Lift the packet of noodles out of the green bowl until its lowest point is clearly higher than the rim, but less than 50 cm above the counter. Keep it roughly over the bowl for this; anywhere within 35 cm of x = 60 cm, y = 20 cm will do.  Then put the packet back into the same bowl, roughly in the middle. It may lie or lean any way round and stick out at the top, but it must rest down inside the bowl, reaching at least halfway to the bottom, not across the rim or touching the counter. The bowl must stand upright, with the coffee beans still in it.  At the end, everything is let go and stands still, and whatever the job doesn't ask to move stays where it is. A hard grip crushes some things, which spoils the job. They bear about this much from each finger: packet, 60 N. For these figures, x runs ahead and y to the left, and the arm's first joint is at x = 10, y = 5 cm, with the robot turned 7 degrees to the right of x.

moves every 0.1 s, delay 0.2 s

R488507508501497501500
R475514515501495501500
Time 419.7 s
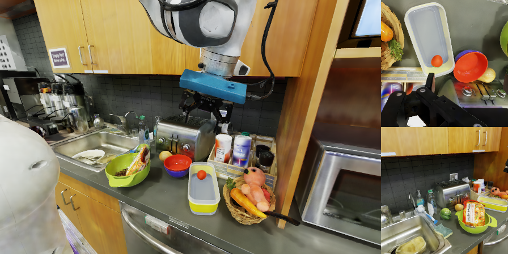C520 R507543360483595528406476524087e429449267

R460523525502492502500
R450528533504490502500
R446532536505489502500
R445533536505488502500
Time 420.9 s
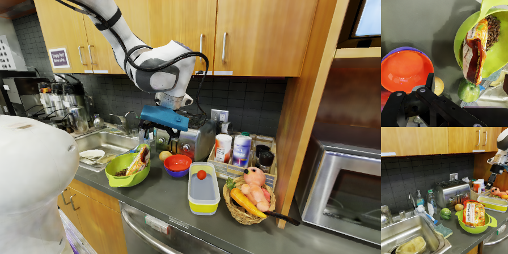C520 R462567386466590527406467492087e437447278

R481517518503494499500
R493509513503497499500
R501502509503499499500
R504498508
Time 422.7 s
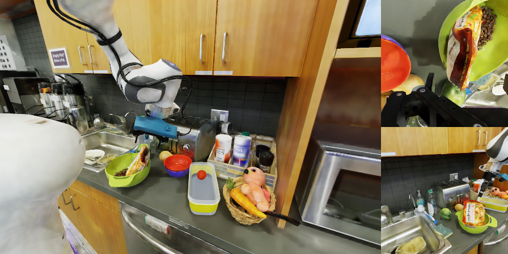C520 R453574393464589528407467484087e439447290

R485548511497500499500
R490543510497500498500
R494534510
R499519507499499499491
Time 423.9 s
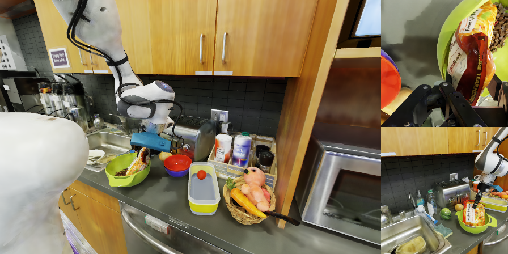C520 R447590398465590526407468485042e438448308

R501497497500500501460
R501488497500500501460
R501478497500500501460
R501461497
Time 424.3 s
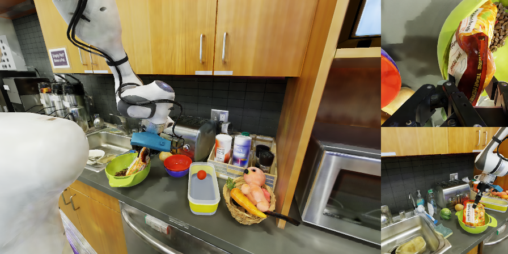C520 R447590398465590526407468484041e438448306

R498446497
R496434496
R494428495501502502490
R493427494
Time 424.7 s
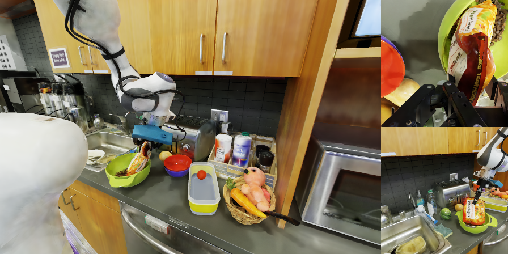C520 R449580399466590525406469483041e438447297

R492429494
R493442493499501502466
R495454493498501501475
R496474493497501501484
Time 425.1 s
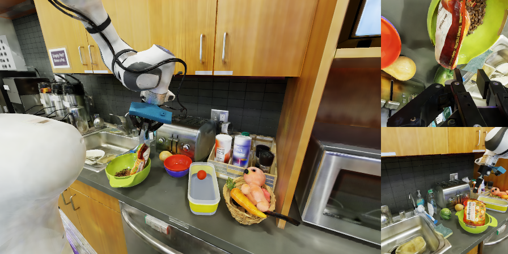C520 R449559399465589528407468483016e438447282

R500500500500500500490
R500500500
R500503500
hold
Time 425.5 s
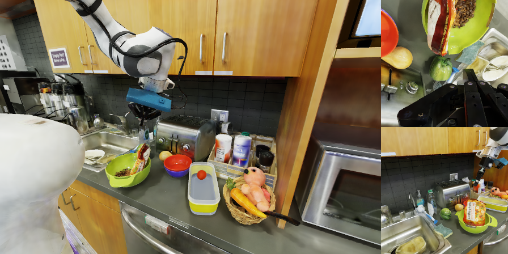C520 R449553398464589529407468483000e437448275

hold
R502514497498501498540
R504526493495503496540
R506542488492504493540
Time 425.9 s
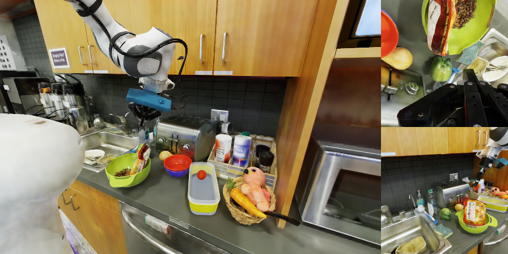C520 R449553398464589529407468483003e437447276

R508554485490506490540
R507552486490506490540
R506546488491506491540
R504529493494504494540
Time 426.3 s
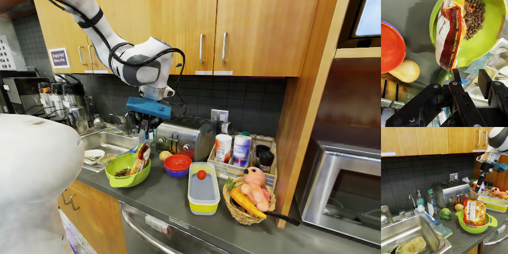C520 R451565395471593524404473488038e436447280

R503516496496503496540
R502507499498503498531
R502503499499503498523
R501502500499503498514
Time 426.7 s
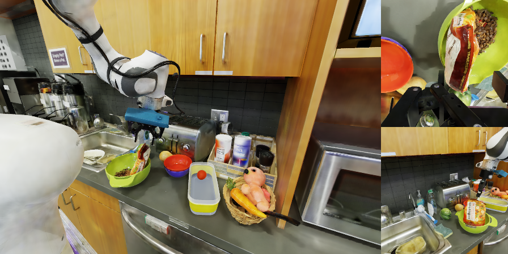C520 R451571393475595520403476491072e436446285

R501502500499502498506
R500502499
R500502499
R500502499
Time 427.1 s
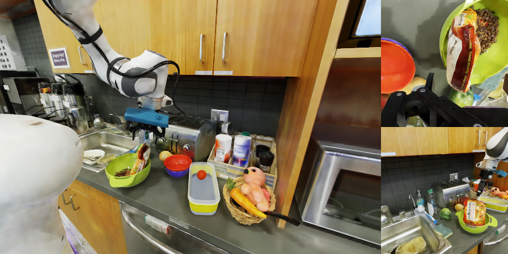C520 R452571393476595520403477492086e436446286

R500502499
hold
hold
hold
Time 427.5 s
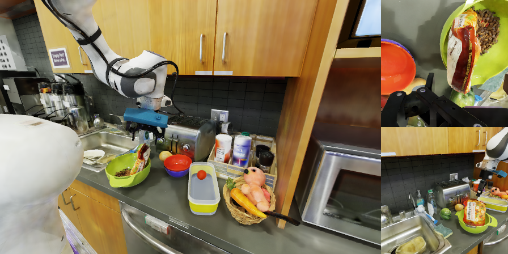C520 R452572393477595520403478493086e436446286

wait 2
R496516503
R493531507
R489543509
R485549511
R487544511
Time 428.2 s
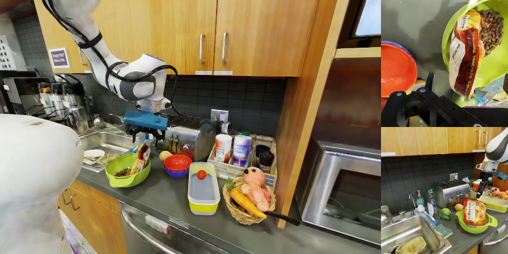C520 R451577393478595520402479494086e436446291

R490536510
R495521509501499500491
R498508509501499501491
R499499509502499501460
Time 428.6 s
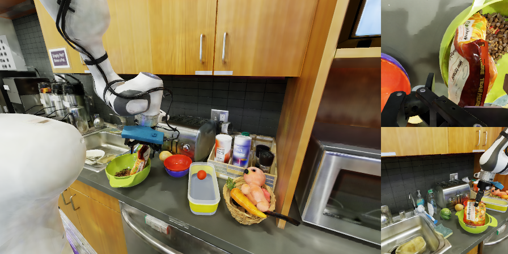C520 R448590394478596518402479495084e436447302

R498495509502499502460
R498495508502499502460
R498496507502499502460
R497496506502499502460
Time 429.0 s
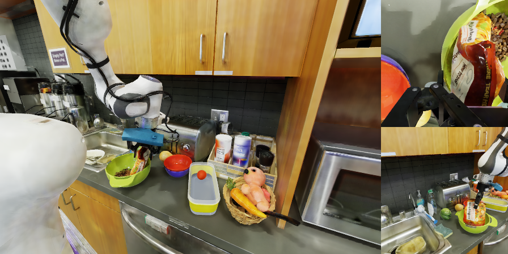C520 R448590395479596518402479495056e436447304

R497497505502499502460
R497497504502498502460
R498497504501499501460
R499498503501499501460
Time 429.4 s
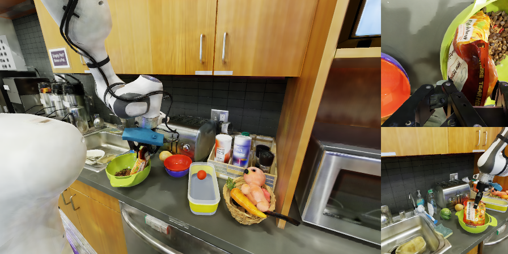C520 R448590395478596519402479494042e436447304

R499498502
hold
hold
hold
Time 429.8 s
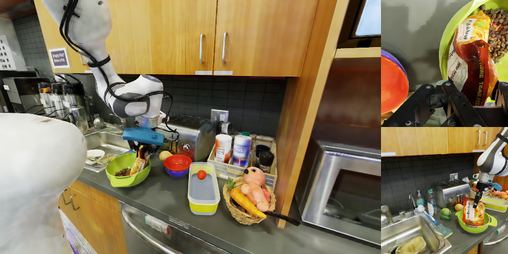C520 R448589396478595520403478493042e436447304

hold
R500490499
R500481499
R500463498
R501448497
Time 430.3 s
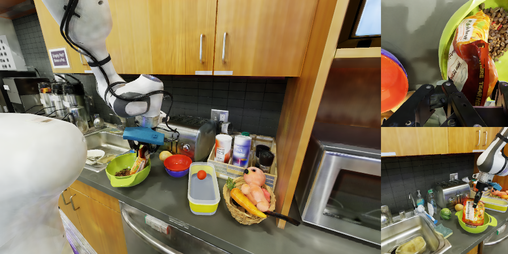C520 R447588397477595520403478492042e436447302

R502436495
R502430493
R501430491
R501432490499503498490
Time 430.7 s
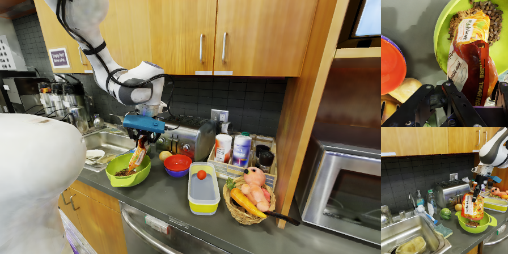C520 R447574399475595520403476491042e436447292

R502444491499503497490
R503455491498503497490
R504473492498503496490
R505488492497503496490
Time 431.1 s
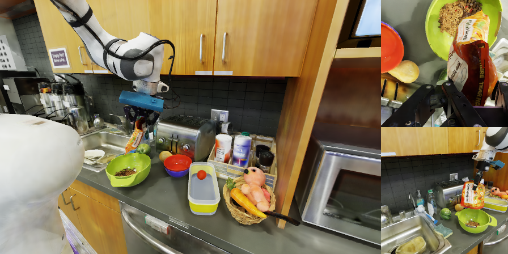C520 R446554398473594521404475490042e435447279

R506497493497503496490
R506501494497503496490
R506502494497503496490
R506502495497503496490
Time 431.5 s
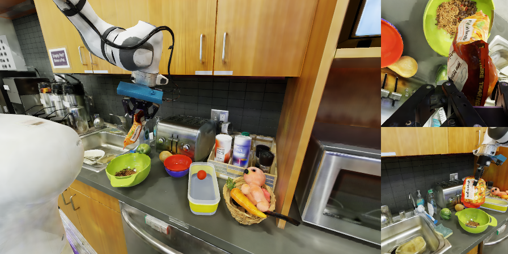C520 R446551398473594521404475491042e434447276

R504501495498502497490
R503500497
R501500498
hold
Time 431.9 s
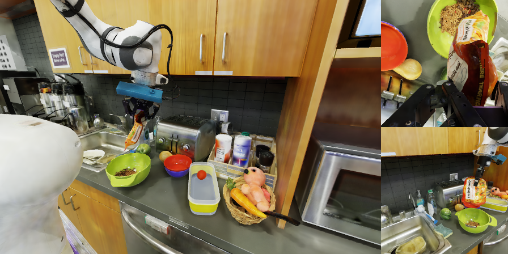C520 R447552397477595520403478493042e433447276

hold
hold
R495515497500500502490
R492531496501500504490
R487551496502500508490
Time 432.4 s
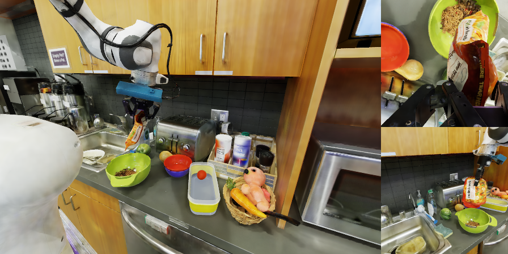C520 R447552396477595519403478493042e433447276

R484564499505500512490
R487569501505500513490
R492569503505500512490
R498562505505500509490
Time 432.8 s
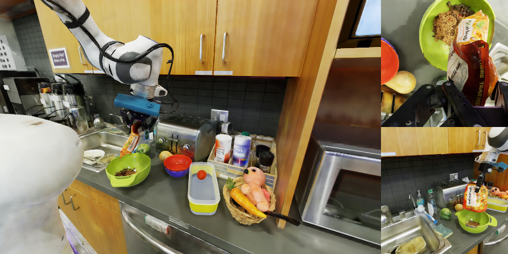C520 R442566393467592520406468494042e435447281

R502556507504500506490
R505547507503500502490
R507541507
R508532509503500498490
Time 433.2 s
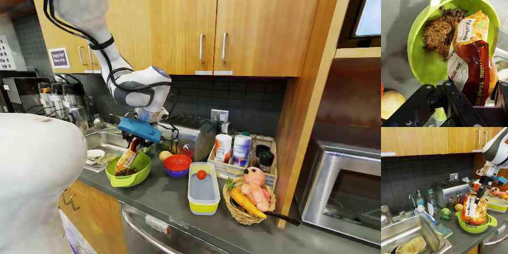C520 R440581392457588522410458494042e438447294

R509525510503500497490
R510518509503500497490
R510512508502500497490
R509508508502500497490
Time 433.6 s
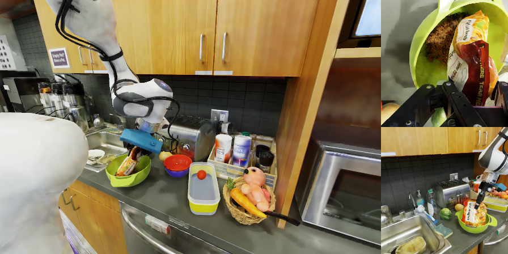C520 R439588392457587523410457493041e438447301

R509507507502500497490
R508506506503500497490
R508507506502500497490
R507506505
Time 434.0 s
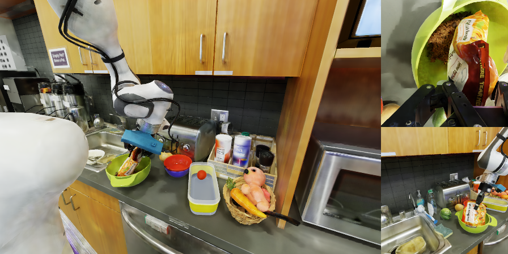C520 R440588393457587523410457493041e438447304

R505505503
R503503502
R501501501
hold
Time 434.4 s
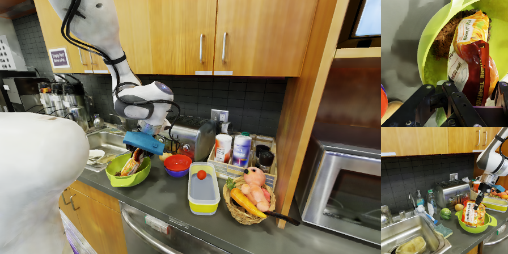C520 R442590394459588524409460492041e438448305

hold
hold
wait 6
R500498499501500501540
R500498499501500501540
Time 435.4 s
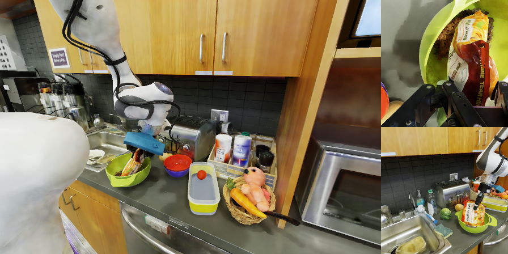C520 R442590394459588524409460492041e438448306

R500497499501500500540
R500498498500500500537
R503491496500500500529
R507485493499500500520
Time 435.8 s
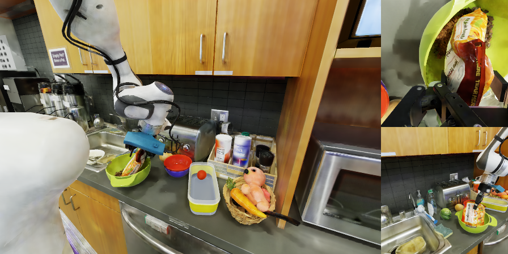C520 R442590395459588525409460492066e438448305

R511472486499500500511
R513460479
R506453469
R499449461498501502500
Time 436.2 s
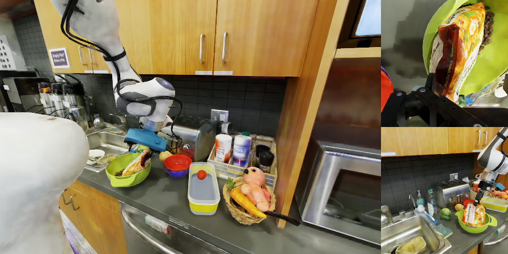C520 R445584395460588525408461491086e439447298

R492457460
R489465463
R490480471
R493492479497501500500
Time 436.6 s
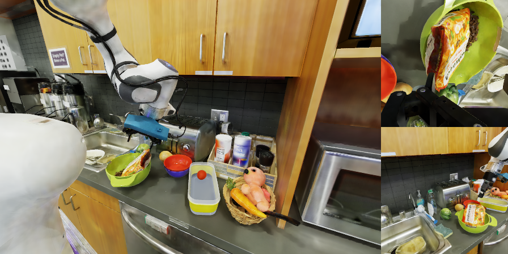C520 R445569387459587527409459491086e439447279

R496501484496500500500
R498505487495500499500
R500506489494500499500
R500506490495500499500
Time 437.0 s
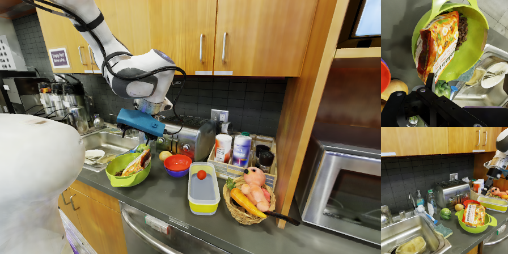C520 R444567385458586528409459490086e438449272

R501505492496500499500
R501503495
R501502497
hold
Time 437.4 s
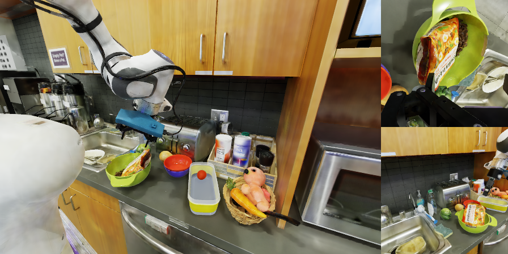C520 R444568383459588525409459492086e437449271

hold
hold
hold
hold
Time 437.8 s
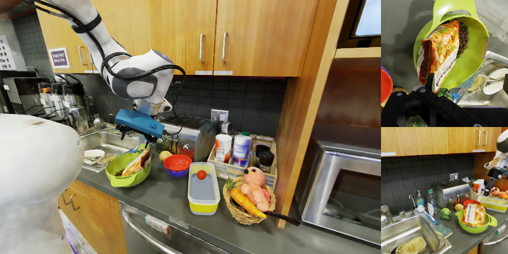C520 R444568383459588524409460492086e437449271

hold
hold
hold
hold
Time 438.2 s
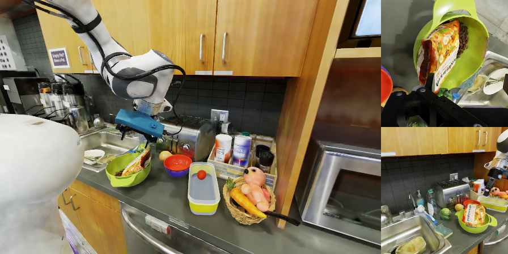C520 R444568383459588524409460492086e437449271

hold
hold
hold
hold
